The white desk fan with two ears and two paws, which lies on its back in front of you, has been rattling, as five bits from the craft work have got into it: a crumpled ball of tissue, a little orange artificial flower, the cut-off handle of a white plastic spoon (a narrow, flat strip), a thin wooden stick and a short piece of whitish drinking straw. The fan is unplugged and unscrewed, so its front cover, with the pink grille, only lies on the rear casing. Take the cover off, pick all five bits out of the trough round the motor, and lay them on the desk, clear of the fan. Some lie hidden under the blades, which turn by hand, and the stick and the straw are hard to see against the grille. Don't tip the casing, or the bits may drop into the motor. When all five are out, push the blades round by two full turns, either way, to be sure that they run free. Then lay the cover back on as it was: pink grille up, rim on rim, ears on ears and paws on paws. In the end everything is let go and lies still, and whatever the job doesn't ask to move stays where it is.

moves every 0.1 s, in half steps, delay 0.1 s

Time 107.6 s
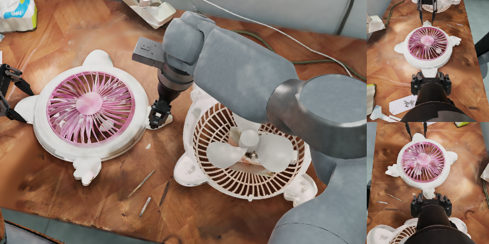C561 R483745392475597507527500596056e548633320 L411746397541591495488500401067e348610348

R494490500 L504490499
R494478500 L506476500
R496464501 L506464500
R496452501 L506456500
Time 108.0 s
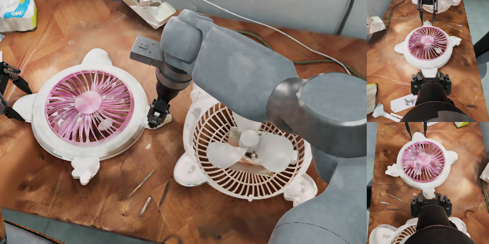C561 R483742392476597507527500596056e549631320 L411742397541591495488500401066e347609346

R496448501 L508450500
R496466501 L508468500
R496486501 L508488500
R496496499 L505498496
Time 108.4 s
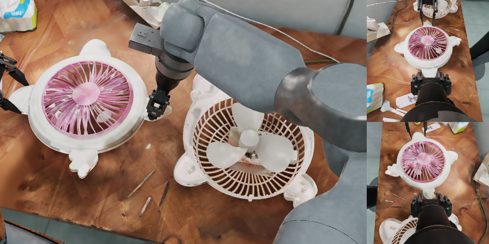C561 R483736392476597507527499596056e550627320 L411736397541591495489500401066e344608343

R496496499 L505498496
R496496499 L506498498
R496496499 L504498499
R496498499 L504498499
R496498501 L504498499
R496498501 L504498499
R496498501
R496498501
R496498501
R496498501
R496476501 L502478499
R496454501 L502456499
R499428502 L504430501
R498416501 L506416498
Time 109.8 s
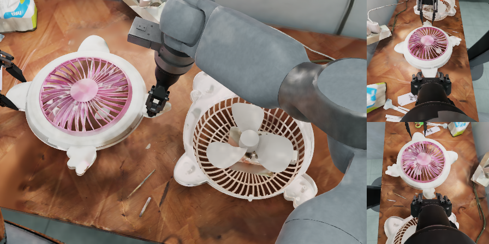C561 R483730391476597507527500596056e552624320 L411730397541591495488500401066e341607340

R523420500502496499490 L531424491501498498490
R546434495500494500490 L555436481501494498490
R559462494500488500490 L566460467499490498490e486514481
R560484498500484500490e519462486 L568480460499488498490e490514488
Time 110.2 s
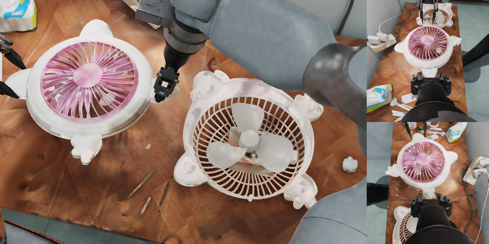C561 R489715391475597506524500597056e557614318 L417716395541591497492500400066e337607334

R560494498500484500490e514470490 L567490456499486498490
R535498499500492500490 L542492474499492498490
R534500497500492500490 L545496475499494498490
R549502497500488500490 L557500467500490500490
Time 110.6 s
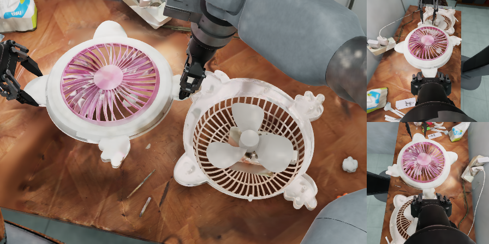C561 R499713391475597505515499599056e561609316 L427715389541591500501500400066e336609333

R560504493498488501490 L570498462500490500490
R559504494498488501490 L570498462501490498490
R557504495498488501490 L568498462501490498490
R557502495500488500490 L569496464500492500490
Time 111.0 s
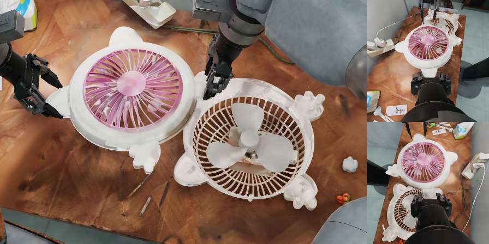C561 R513713391474597502505499600056e564609313 L441715381541591505512500401065e339608338

R557502495500488500490e519516486 L571496466500492500490
R557504495498488501490e517520487 L571496464499490498490
R553506496498488501490 L567498465500490500490
R531506498500494500490 L544498479
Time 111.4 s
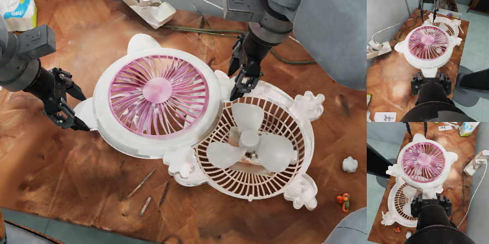C561 R525713391475597499495500600056e567610310 L455715374540591508521499402065e345607345

R531504498500494500490 L542498480502496499490
R541504497500490500490 L557500474501490498490
R554506493498488501490 L572496467501490498490e563480553
R534506495498494501490 L547496481e550470538
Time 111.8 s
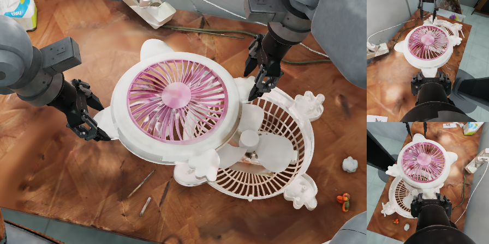C561 R532713390475597498489499599056e569610309 L463715369540591510526499404065e352606351

R531506498500494500490 L544496486502496499490
R539506497501490502490 L556500478502490499490
R552506494498490501490 L571498472502490499490
R534508495 L548496485e561478533
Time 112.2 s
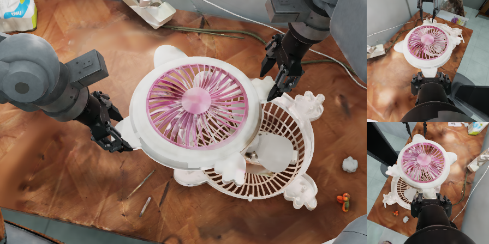C561 R541713390475597496483499598056e569611309 L473715364538591513533500405064e364603360

R534508497500494500490 L549496488503496497490e564474530
R541506497501490502490 L560498483502490499490
R550506494498488501490 L570496476502488499490
R534508497500494500490 L549496490503494497490
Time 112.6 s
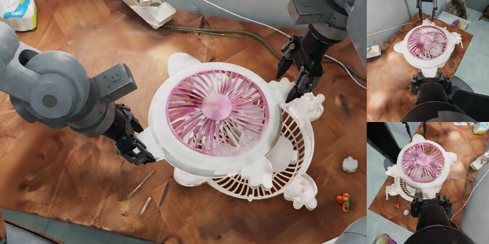C561 R549713389475597494476500597056e570612309 L484715358537592515539499408064e379601366

R532508497499494498490 L548498493503494497490
R541508497500490500490e492502508 L561500487502488499490e579506522
R553508496500490500490 L574498481502488499490e591512520
R537506498 L550498494504492499490
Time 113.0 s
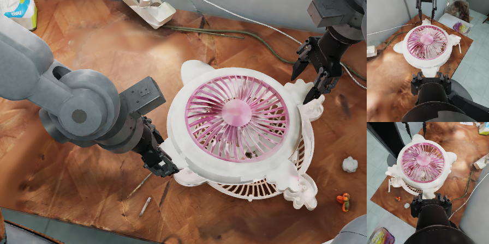C561 R557713389475597493469499595056e569613309 L494715352536592518545499410064e392603371

R526524497499496498490 L539514499503494497490
R526542495498496499490 L539532497502494499490
R517544495 L528534503
R506534498 L513526511
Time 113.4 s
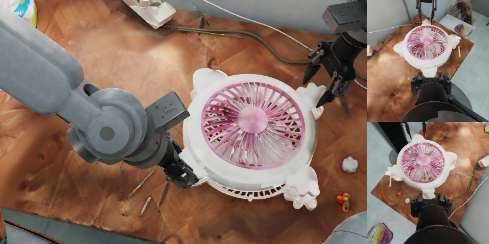C561 R563717388476597491465500594056e567616311 L502719349536591519548500412064e403607373

R500524500 L506518515
R499522498 L504514513e496520501
R499518498 L504510513e496518499
R498516499 L503508512
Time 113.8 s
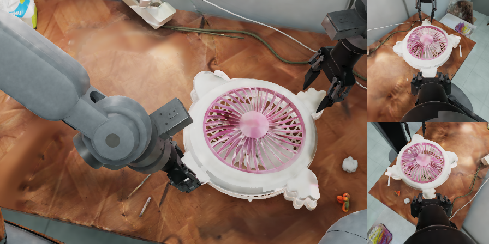C561 R564721388476597491465500594056e566619312 L502723349536591519548500412064e405610373

R499510498500500500525 L506504513502500499524
R499508498500500500525 L506500513502500499524
R501506498499500498521 L504500513502498499520
R507506496499500498507 L497506511502498501506
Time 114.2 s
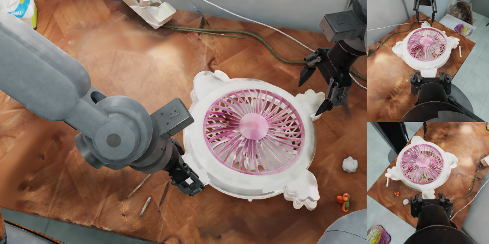C561 R562722389475596491465499594079e565620312 L503723350537591519548499412085e405611373

R509506495 L494506510
R509504495 L494506508
R508504498 L496506507
R506484500 L493488504
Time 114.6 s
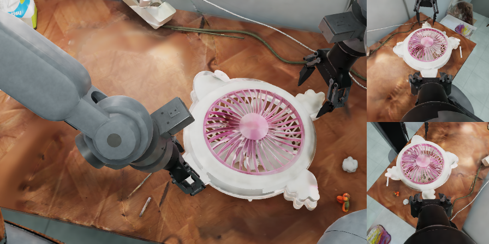C561 R563723388475596491465499594079e566619312 L503723350537591520549500413086e404611373

R506466500 L491468498
R507438504 L493442496
R507424504 L492426494
R508406508 L488408493e456466491
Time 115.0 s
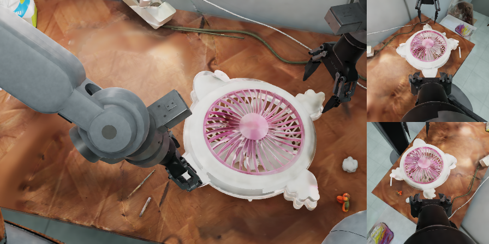C561 R565713388476597491465500594079e567614311 L501714350536591521549500413086e401606372

R510396507 L483400490e449464489
R507432509 L493438491
R502476506 L501478496
hold
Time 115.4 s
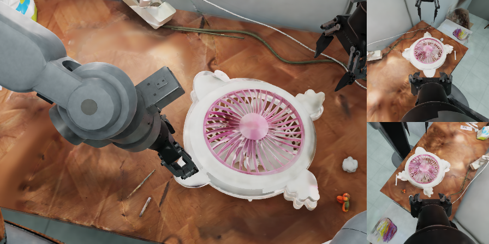C561 R566700389476597492465499594079e568608309 L500701349536591521549500413086e395601371

hold
hold
hold
hold
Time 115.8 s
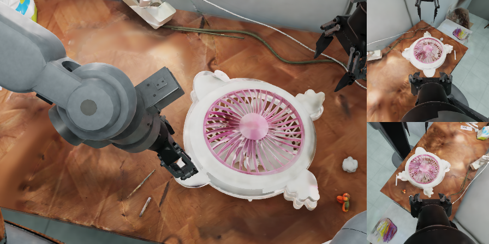C561 R566700389476597491465499594079e568608309 L499701349536591521549500413086e395601371

hold
hold
hold
hold
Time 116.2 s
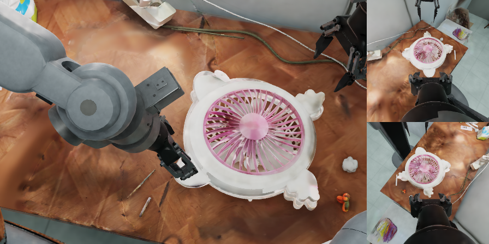C561 R566700389475597491465500594079e568608309 L499701349536591521549500413086e395601371

hold
hold
hold
hold
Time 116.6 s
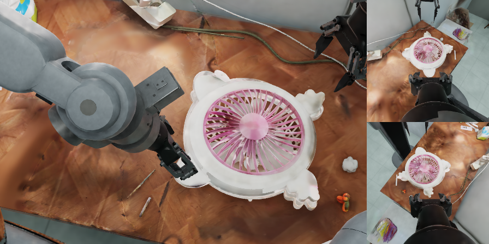C561 R566700389475597491465500594079e568608309 L499701349536591521549500413086e395601371

done
